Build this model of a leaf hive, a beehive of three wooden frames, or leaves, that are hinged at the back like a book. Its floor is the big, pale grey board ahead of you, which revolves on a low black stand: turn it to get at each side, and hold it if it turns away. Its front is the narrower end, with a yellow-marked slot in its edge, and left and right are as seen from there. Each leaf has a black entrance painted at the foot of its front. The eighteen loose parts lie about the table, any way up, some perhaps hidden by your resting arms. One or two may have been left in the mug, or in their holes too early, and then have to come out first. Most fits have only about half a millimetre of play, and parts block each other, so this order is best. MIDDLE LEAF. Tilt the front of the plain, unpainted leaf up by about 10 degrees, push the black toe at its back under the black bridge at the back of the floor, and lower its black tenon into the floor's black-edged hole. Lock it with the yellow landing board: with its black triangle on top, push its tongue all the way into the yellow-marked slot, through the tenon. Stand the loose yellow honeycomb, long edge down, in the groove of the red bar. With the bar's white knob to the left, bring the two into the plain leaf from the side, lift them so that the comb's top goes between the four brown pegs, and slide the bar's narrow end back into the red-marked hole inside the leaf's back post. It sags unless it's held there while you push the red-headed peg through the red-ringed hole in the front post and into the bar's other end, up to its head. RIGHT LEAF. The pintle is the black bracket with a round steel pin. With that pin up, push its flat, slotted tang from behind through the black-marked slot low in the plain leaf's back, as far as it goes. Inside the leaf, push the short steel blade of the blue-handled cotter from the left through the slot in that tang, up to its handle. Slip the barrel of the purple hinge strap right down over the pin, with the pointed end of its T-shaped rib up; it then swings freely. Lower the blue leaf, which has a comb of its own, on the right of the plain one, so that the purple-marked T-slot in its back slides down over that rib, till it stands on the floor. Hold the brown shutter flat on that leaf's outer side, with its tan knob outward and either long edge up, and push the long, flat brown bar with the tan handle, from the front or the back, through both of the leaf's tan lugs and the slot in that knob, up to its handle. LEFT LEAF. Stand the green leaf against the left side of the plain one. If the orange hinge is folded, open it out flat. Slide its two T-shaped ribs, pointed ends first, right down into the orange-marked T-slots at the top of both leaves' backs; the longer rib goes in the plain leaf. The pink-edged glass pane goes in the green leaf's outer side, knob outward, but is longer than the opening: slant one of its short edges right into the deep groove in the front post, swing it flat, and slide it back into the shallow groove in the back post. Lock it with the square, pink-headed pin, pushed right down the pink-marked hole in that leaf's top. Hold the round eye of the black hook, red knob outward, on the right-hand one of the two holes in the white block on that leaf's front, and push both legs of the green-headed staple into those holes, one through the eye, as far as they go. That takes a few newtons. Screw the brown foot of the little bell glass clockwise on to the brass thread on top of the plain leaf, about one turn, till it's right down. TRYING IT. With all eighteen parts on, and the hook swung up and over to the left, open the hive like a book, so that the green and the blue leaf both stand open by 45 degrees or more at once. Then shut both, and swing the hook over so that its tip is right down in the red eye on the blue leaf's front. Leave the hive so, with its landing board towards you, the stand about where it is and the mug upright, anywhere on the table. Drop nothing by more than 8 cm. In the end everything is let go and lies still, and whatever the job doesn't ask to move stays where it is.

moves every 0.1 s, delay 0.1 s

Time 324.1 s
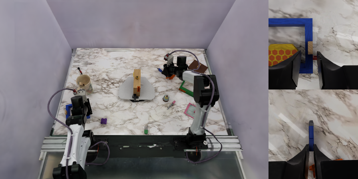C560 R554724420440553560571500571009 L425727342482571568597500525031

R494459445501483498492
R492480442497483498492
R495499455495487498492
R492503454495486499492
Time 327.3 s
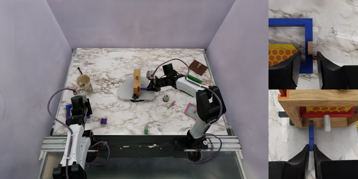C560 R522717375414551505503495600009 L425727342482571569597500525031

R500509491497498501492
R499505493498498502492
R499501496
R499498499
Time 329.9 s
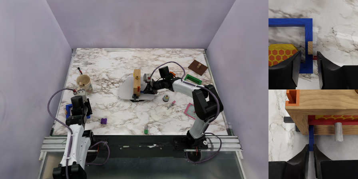C560 R516721371413550501500498600009 L425727342482571569597500525031

hold
hold
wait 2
R499499500
R497499500
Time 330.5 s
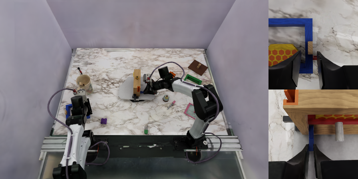C560 R516722371414551501500498600009 L425727342482571569597500525031

R495499501
R494499501
R492499501
R492499501
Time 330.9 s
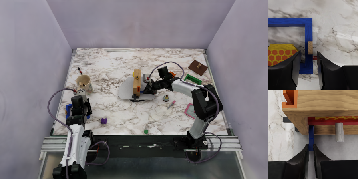C560 R516722371414551501501499600009 L425727342482571569597500525031

R491499501
R491499501
R490498501
R490498501
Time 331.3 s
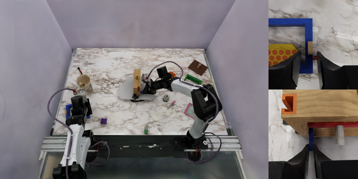C560 R514721371414552501501499600009 L425727342482571569597500525031

R489498501
R489498501
R490498501
R492498501
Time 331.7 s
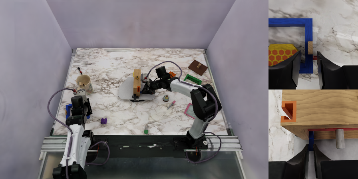C560 R513721371415552501501499600009 L425727342482571569597500525031

R493498501
R494498501
R495498501
R497498501
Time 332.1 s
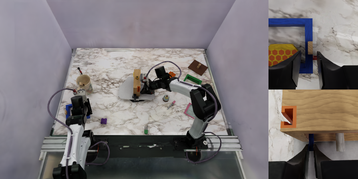C560 R512721371415552501501499600009 L425727342482571569597500525031

R497498501
R497498501
R500500500500500500492
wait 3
R500500500500500500517
R500500500500500500517
R500500500500500500515
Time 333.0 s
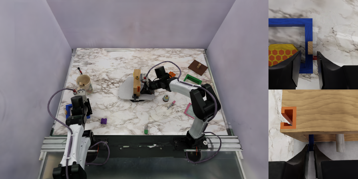C560 R511722370415552500500500600024 L425727342482571569597500525031

R502497502
R503496504
R503496504
R503496503
R509492502
R516488502
R526481501
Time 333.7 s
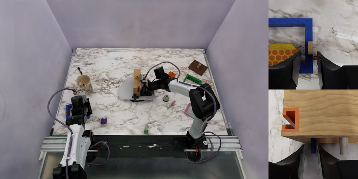C560 R512723371415553501501501600025 L425727342482571569597500525031

R533473497
R532454487501497501511
R527440480501496500511
R520434470501495500508
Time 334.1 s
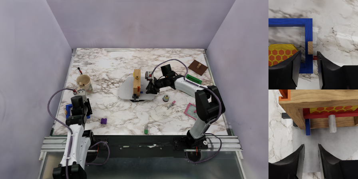C560 R522714372415553504505499600035 L425727342482571569597500525031

R516438462499495499500
R509457455496495497500
R501474453494495495500
R487497458494496494500
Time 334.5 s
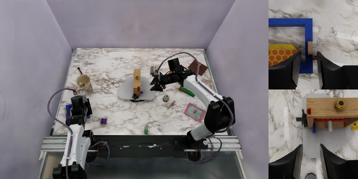C560 R525695365415553504502495600035 L425727342482571569597500525031

R475513464496497493500
R471522472497499493500
R471530478498502494500
R471531483500504496500
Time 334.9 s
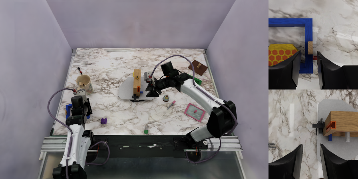C560 R516698353418557496495499600035 L425727342482571569597500525031

R469531486501505497500
R477523493502505498500
R476520493502505500500
R474523492501506500500
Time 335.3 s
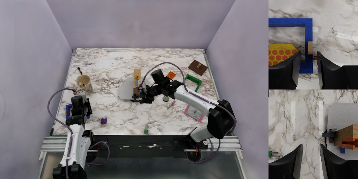C560 R507704348418558498496498600035 L425727342482571569597500525031

R469530484500505500500
R476526486500504499500
R473521493500505500500
R469516498501506500500
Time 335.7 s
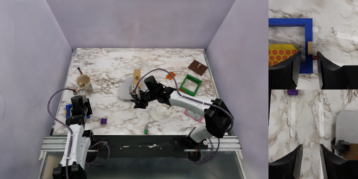C560 R499710342418557498496499600035 L425727342482571569597500525031

R460518496501505500500
R467514495501503499500
R466508497502504501500
R463501498504505503500
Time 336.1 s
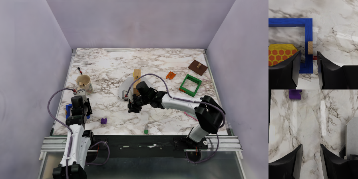C560 R490716338420560497497501600035 L425727342482571569597500525031

R456502494504505504500
R464504493503503503500
R466506493502504503500
R466505493502505504500
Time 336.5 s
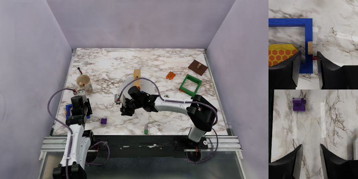C560 R479719333419559497497501600035 L425727342482571569597500525031

R461504490503505505500
R465503489503504505500
R471502490502504504500
R475500495502505504500
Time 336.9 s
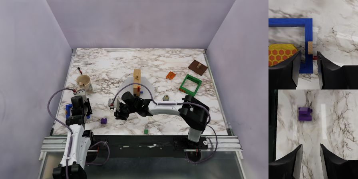C560 R471722328418558498498501600035 L425727342482571569597500525031

R476498496502504505500
R478500495502503504500
R482500496502503504500
R484500498502503503500
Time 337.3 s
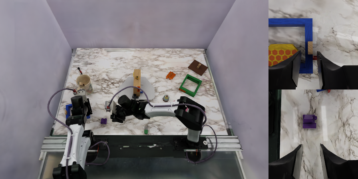C560 R466723325417556499499501600035 L425727342482571569597500525031

R485498499502503503500
R485498498502503503500
R486498498502503503500
R486499498502503503500
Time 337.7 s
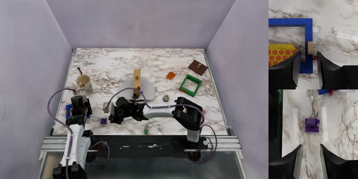C560 R464724323417555499500502600035 L425727342482571569597500525031

R488499500503503503500
R490498502503502503500
R492497503503502503500
R493497503503502502500
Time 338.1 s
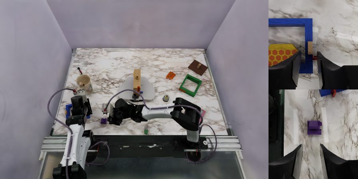C560 R462724322416555499500501600035 L425727342482571569597500525031

R494498503502502502500
R494498503502502502500
R495498503502502502500
R496498502
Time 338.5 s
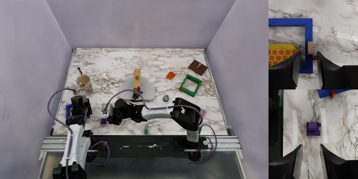C560 R461724323416554501501500600035 L425727342482571569597500525031

R497498501
R499498501
R500500500
hold
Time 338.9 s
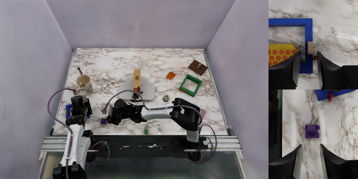C560 R460723323415553503502499600035 L425727342482571569597500525031

hold
R498503500
R496505500
R493506500
R494504500
R493503499
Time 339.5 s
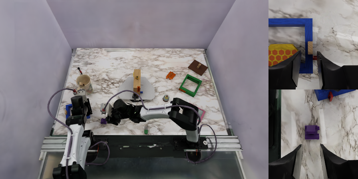C560 R459725324416554503502499600035 L425727342482571569597500525031

R493502499
R491502500499500500500
R493503500
R493503500
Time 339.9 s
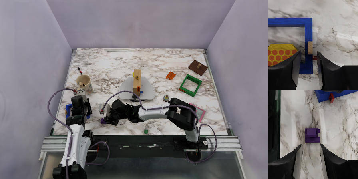C560 R456726324415553502503499600035 L425727342482571569597500525031

R494504499
R494505499
R494506499
R494506499
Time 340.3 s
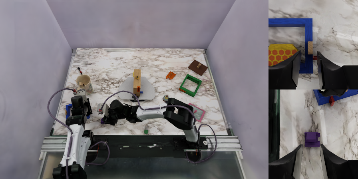C560 R454727324415553502503500600035 L425727342482571569597500525031

R493505499
R492504500
R492504500
R494504500
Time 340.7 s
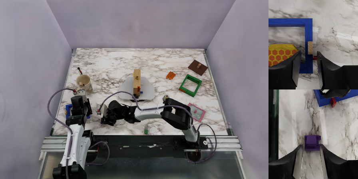C560 R452729324416554502502500600035 L425727342482571569597500525031

R494505500
R494505499
R494503499
R496501499
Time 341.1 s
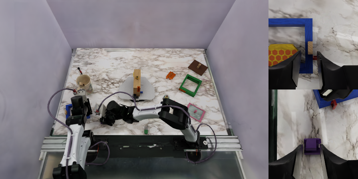C560 R450731324416554502503500600035 L425727342482571569597500525031

hold
hold
hold
hold
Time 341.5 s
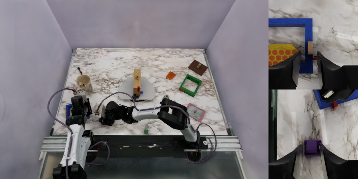C560 R450730324416554502503500600035 L425727342482571569597500525031

hold
R500500500500499500464
R501500500500499500464
R501501500500500500477
R501501500500500500482
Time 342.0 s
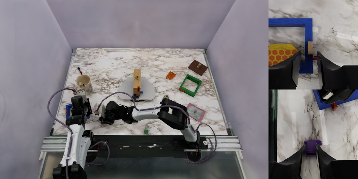C560 R450730324416554502503500600019 L425727342482571569597500525031

R501501500500500500482
R501501500500500500482
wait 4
R501493500
R502485500
R503478500
R504471501
R508470505502500500490
R512468508504500501490
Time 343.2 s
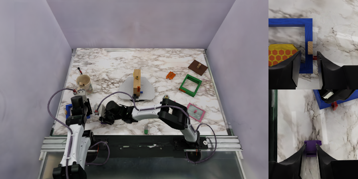C560 R450730323417555502503501600019 L425727342482571569597500525031

R517467514506500503490
R523470517507500503490
R529476523511501502490
R530479526516501502490
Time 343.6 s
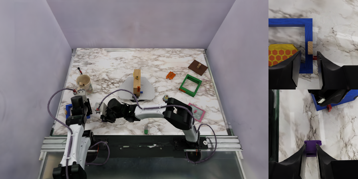C560 R454724327416553505503496600019 L425727342482571569597500525031

R526477527522500504490
R522474528526500505490
R515470528529501506490
R509467528531502506490
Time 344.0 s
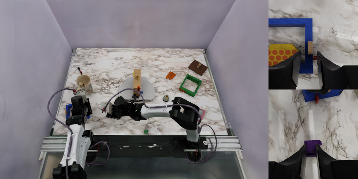C560 R461722333415551513502478598019 L425727342482571569597500525031

R506466527532503506490
R506467526532504505490
R507466524532505505490
R506464520532505504490
